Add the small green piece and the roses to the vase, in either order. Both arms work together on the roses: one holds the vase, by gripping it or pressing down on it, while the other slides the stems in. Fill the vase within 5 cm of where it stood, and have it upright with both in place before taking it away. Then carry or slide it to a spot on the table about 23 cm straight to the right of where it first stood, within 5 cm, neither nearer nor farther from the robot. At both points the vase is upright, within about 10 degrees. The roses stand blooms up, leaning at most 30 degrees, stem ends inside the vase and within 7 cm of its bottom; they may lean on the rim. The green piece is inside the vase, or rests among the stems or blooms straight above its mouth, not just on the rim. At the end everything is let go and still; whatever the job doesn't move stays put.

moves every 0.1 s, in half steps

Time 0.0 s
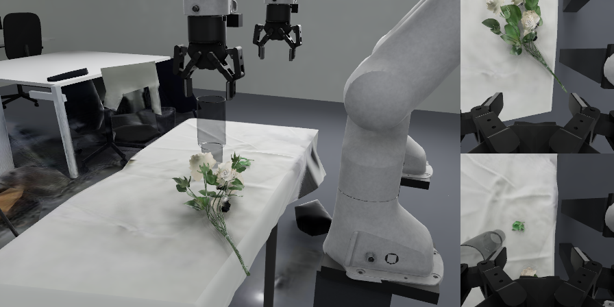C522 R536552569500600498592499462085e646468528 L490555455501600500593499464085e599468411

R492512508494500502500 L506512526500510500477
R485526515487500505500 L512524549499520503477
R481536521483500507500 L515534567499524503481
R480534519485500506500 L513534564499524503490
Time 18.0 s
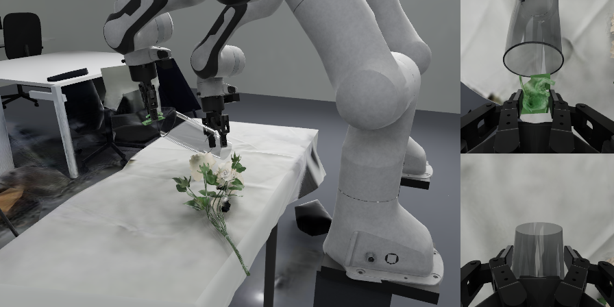C522 R491622568513595473553470421065e559482542 L444592549514599505539499408033e514493463

L536526520
L531522518
L524514510
L518510508
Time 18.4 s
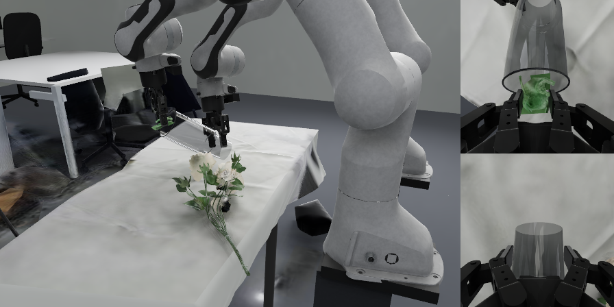C522 R491622568513595473553470421065e559482542 L450596553514599505539500408033e515493464

L510506504
L508504503
L510506502
L512508504
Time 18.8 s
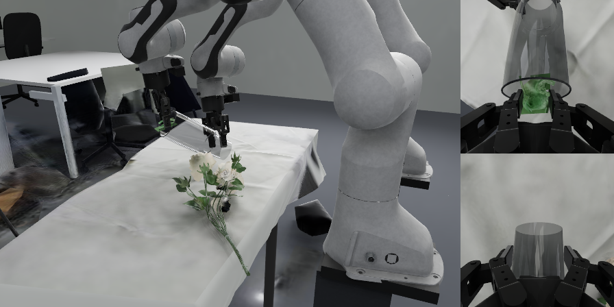C522 R491622568513595473553470421065e559482542 L451597554514599505539500408033e516493464

L513508505
L510506504
L510506504
L507502501
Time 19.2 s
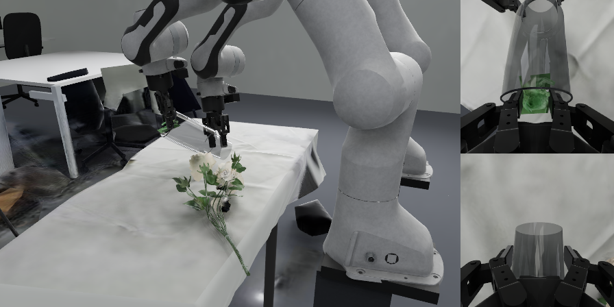C522 R491622568513595473553470421065e559482542 L453599555514599506539500408033e516493465

L504500500
hold
L504500500
L504500500
L504500500
L505500502
L505502502
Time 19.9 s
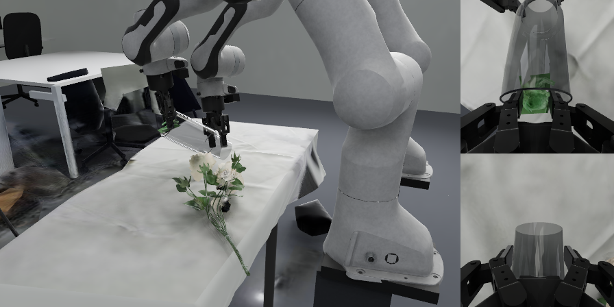C522 R491622568513595473553470421065e559482542 L453599554513599505539500408033e516492465

L503502501
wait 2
L503500501500500500515
L503500501500500500515
L503500501500500500515
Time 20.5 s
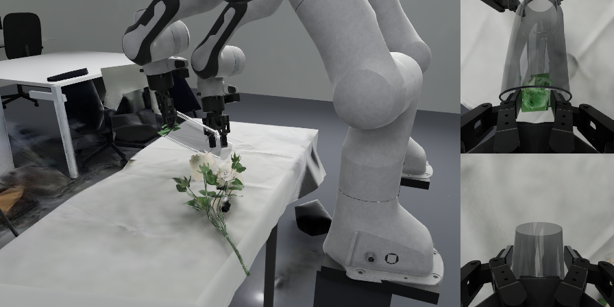C522 R492622569513595473553470421065e559482542 L453598554513599505539500408039e516492465

R497498499 L503502501500500500509
R497498497 L485478495500500500508
R497498497 L467456488500500500508
L471460488500500500507
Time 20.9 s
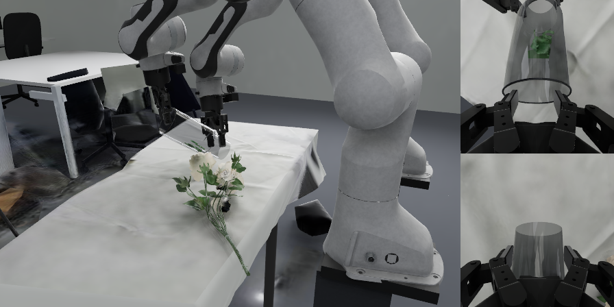C522 R490621568513595473553470421065e559481542 L450594553513599505539500408048e516491463

R508504503 L481462471498492501514
R508504508 L489462457498482501514
R502502506 L483452449499482503510
R498502501499500507490 L502460441499478503500
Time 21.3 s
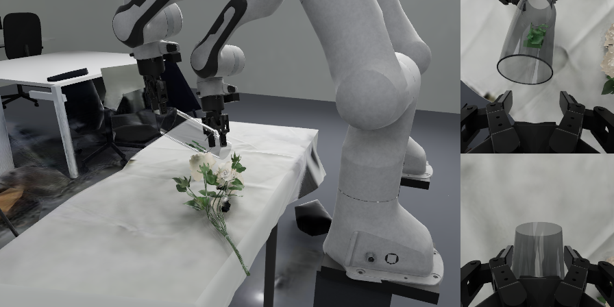C522 R491622568512595472553470421065e559481542 L449586546512599506549499413062e520485459

R497504499495500515490 L525482440497470503500
R501502497493502516490 L523492451499476503500
R502500499491502519490 L520484449500476504500
R495500498489500526490 L520482444499470503500
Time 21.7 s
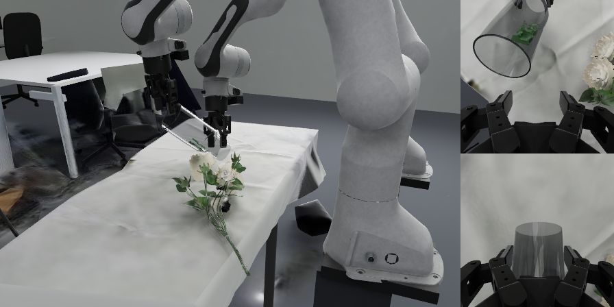C522 R490622568500595468557473422065e561480545 L455583536510599507566498425062e527477453

R497502499489500522490 L520488449497476503500
R501504497489500522490 L523486450499476503500
R493502494489500526490 L521488446499470503500
R497502497490502524490 L520490449499476503500
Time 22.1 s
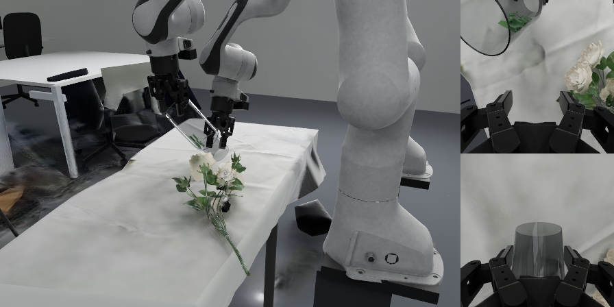C522 R489623568484591461561477424065e563479549 L461582525507600506579498439062e536470447

R502502499491500521490 L522488448498476505500
R492500497489500526490 L522494448497470503500
R495500498490502524490 L519498447499476503500
R502502499489500522490 L521498446499478503500
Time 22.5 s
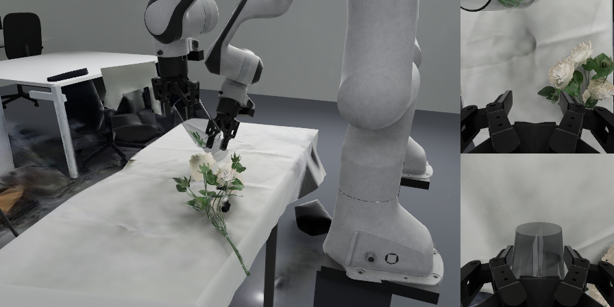C522 R489623568470584455564482425065e564478553 L466581515505600506589498454062e545465442

R496500495488500524490 L524502447499472503500
R494500496489502522490 L524504447499476503500
R498506501491500521490 L521506446499476503500
R495502498490500524490 L523510445498472501500
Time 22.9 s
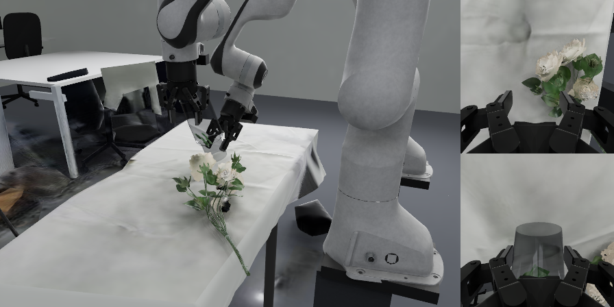C522 R488623567458575449567488427065e564479557 L473583505503600505596498472062e552463437

R495502498490502524490 L523514445497476503500
R500506500489500522490 L525516446499476503500
R496506495489500522490 L525518444499474503500
R493508499490500524490 L525524440499474503500
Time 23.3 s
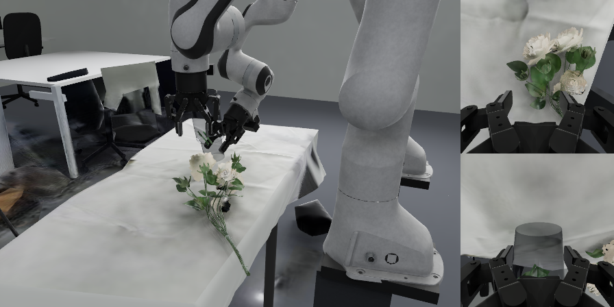C522 R487623566447564444568493427065e563481561 L478587495502600504599498488062e558461434

R496512500491502521490 L524526443499476503500
R493514499491502519490 L525528446498476501500
R493516499491500519490 L524528447498476501500
R495510498495500513490 L513516464499484503500
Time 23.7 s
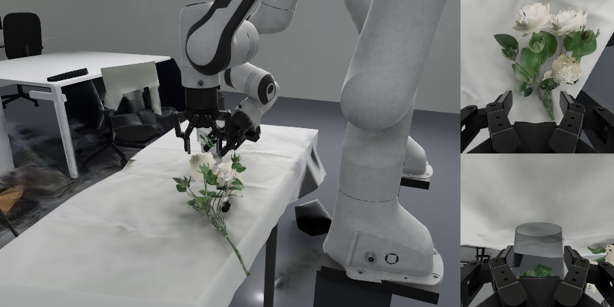C522 R486626566438552441569498427065e560486566 L486595483501600502600499507062e562460431

R498510501497500508490 L515516463499484503500
R497508499 L516520459498480501500
R497512497 L520526453498482501500
R498514501499502503490 L513518462499486503500
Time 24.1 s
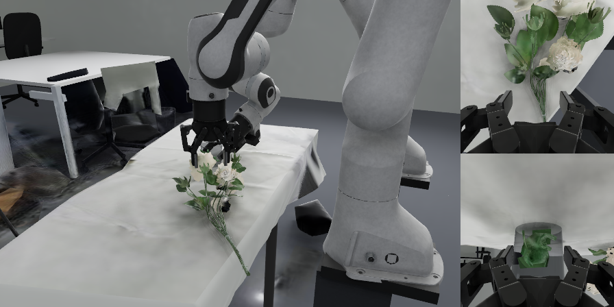C522 R486628566437550440569499428065e558488568 L490600475501600501598499519062e564460430

R500508500 L504506479501490502500
L501504482501492502500
L502506484501492502500
L504506483501492502500
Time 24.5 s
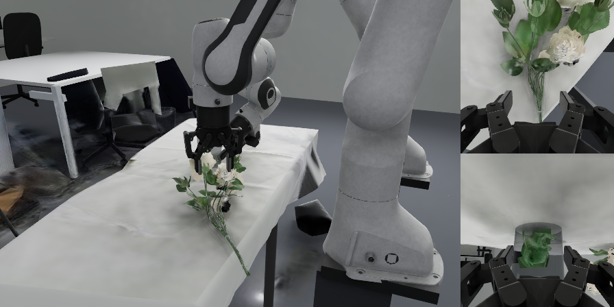C522 R485629566436549440568500427065e558489568 L492602471501600500597499526062e565460429

L503502486501494502500
L499502487500494500500
L500502489
L499504487500496500500
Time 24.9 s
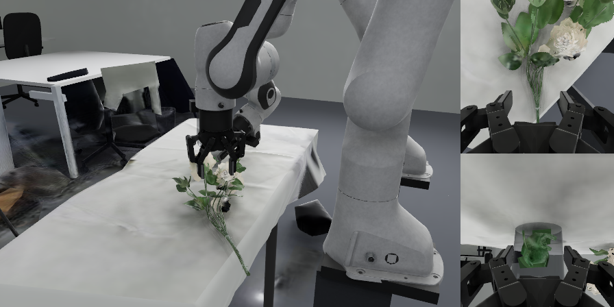C522 R485629566436549440568500427065e558489568 L494604469501600500596499529062e566460429

L500504489501494502500
L497500493
L495496498
L494494500
